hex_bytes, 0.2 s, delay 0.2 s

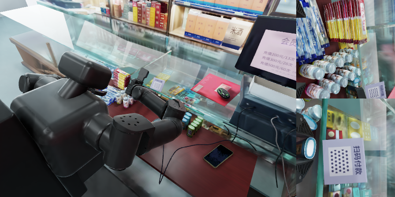R 11 781 940, 34 67 66, 84 9 -53, 41. L -291 753 932, 66 59 47, 60 -2 -80, 108. Camera 866, 0 67 75, 100 0 0

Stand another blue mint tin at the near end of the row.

7F98058057F77F9804B9C800800800800800800000
